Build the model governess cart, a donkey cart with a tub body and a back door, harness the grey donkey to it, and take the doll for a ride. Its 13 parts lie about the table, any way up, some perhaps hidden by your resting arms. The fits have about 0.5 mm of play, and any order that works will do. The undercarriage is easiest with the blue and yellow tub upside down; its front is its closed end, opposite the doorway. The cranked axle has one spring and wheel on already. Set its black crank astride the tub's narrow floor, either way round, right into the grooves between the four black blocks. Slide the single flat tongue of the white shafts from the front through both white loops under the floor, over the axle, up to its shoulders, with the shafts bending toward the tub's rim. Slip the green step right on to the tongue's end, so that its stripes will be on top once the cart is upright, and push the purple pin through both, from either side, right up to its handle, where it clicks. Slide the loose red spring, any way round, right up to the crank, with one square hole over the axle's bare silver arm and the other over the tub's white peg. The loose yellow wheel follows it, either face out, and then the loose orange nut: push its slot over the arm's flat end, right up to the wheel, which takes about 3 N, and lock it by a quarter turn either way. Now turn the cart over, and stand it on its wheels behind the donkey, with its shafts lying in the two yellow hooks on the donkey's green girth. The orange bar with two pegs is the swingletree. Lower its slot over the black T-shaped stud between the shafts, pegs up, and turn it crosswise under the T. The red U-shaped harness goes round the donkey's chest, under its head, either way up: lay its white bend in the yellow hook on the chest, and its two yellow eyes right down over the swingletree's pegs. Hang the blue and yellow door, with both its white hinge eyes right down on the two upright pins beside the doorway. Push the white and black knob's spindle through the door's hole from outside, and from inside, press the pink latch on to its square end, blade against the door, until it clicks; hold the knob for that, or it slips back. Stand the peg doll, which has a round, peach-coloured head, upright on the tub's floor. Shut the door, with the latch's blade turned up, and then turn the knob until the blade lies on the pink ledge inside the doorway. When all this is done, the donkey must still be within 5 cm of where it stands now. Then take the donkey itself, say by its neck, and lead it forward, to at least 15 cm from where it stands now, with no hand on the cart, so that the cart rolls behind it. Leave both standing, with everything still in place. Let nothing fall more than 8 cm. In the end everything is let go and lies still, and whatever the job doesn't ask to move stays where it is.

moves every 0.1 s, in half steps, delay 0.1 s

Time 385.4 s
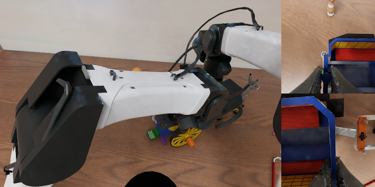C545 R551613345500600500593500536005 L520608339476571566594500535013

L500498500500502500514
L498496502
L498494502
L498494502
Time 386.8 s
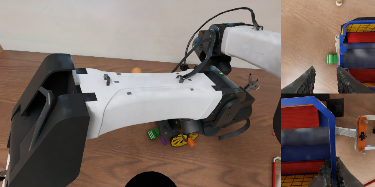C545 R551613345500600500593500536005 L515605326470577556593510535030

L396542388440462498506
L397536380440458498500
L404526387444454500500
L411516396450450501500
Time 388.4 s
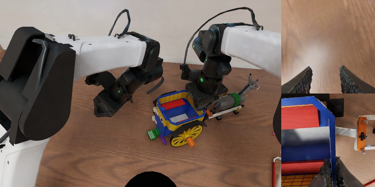C545 R551613345500600500593500536005 L471612343443582509542520589036

L387492614535466529500
L378490609535466531500
L371490599533466533500
L364490590531468533500
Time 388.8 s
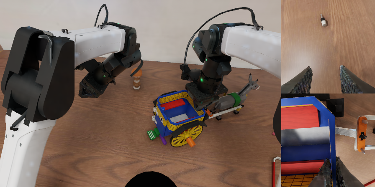C545 R551613345500600500593500536005 L454611361432572511523507597036

L359490574530468535500
L356488565528468535500
L372504543523472534500
L386522524517476530500
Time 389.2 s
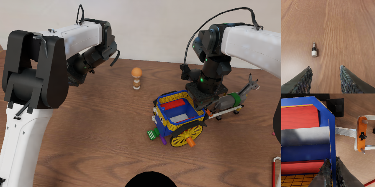C545 R551613345500600500593500536005 L431609373420560507505495600036

L423554490504482522500
L450584461492488517500
L483616433481494510500
L502626421476498504500
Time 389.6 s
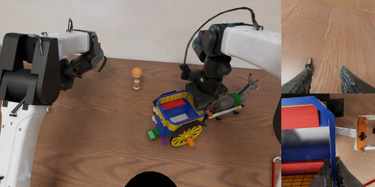C545 R551613345500600500593500536005 L420617373414552502497491600036

L504586441482498502500
L505544467490498501500
L507520487
L507518489
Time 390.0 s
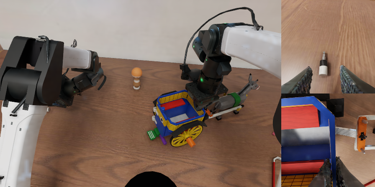C545 R551613345500600500593500536005 L419628365414550497496498600036

L507518489
L507518489
L505516489
L503514492
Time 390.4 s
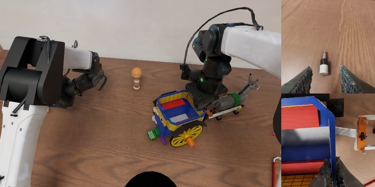C545 R551613345500600500593500536005 L419629365414550498496498600036

L501510494
L502506498
hold
hold
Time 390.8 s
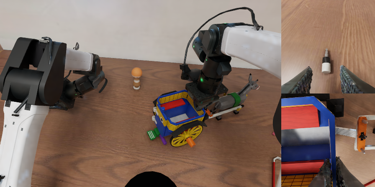C545 R551613345500600500593500536005 L419630364414550497495499600036

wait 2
L494518499
L490534499498500498500
L489534495
L481530494
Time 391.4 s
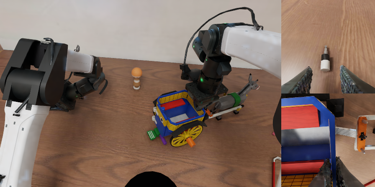C545 R551613345500600500593500536005 L420633364414551497495497600036

L478522496
L480516498
L471512495
L467510495
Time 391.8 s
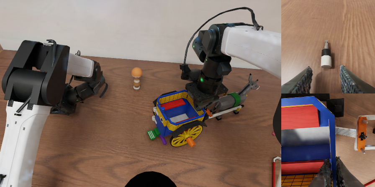C545 R551613345500600500593500536005 L419638364414551498496497600036

L465506495
L470502497
L470500499
L470500499
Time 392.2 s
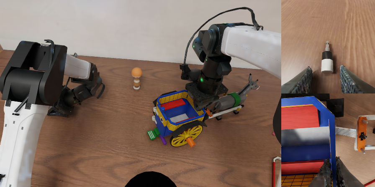C545 R551613345500600500593500536005 L417640363415552497496498600036

L472498499
L476498498
L476498496
L478498496
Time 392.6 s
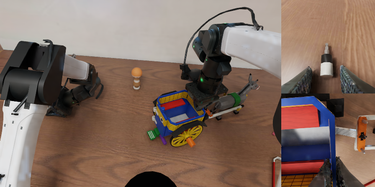C545 R551613345500600500593500536005 L415640363414551498497500600036

L480498496
L480498496
L481498496
L485498495500496498473
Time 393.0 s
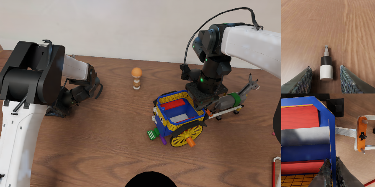C545 R551613345500600500593500536005 L414640363413550497497500600036

L494498497502498498473
L500498500502498498487
L504498502502500496494
L504498502502498496494
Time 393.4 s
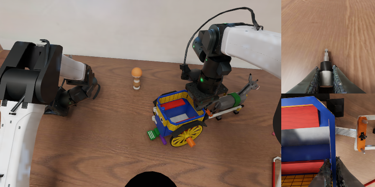C545 R551613345500600500593500536005 L412640363413549496496501600016

L504498502502498496494
L504498502504498496504
L502498504
L502498504
L502498502
L502498502
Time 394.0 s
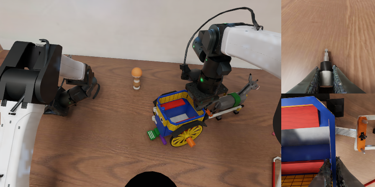C545 R551613345500600500593500536005 L412640363413550496496501600016

L502498504
L502498504
L502498504
L502498504
L502498504
L502498504
L502498504
L502498504
L502498504
hold
